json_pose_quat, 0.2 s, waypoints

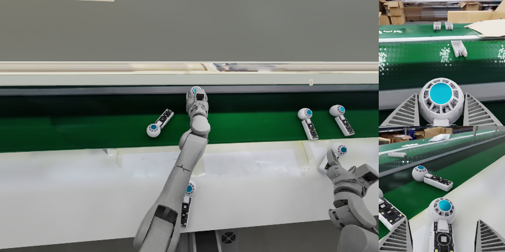R 417 -614 87, 59 -66 -47, -74 -67 0, 98. L 811 0 54, 88 -8 -46, -9 -100 0, 66. Camera 288 116 758, 42 -9 -90, -6 -100 7
{"right": {"position": [0.417, -0.614, 0.087], "rotation": [0.211, 0.783, -0.348, 0.471], "gripper": 0.098}, "left": {"position": [0.811, 0.000, 0.054], "rotation": [0.023, 0.854, -0.036, 0.518], "gripper": 0.066}}

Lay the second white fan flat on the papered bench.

{"right": {"gripper": 0.100}, "left": {"position": [0.790, 0.001, 0.089], "rotation": [0.021, 0.856, -0.036, 0.516], "gripper": 0.025}}
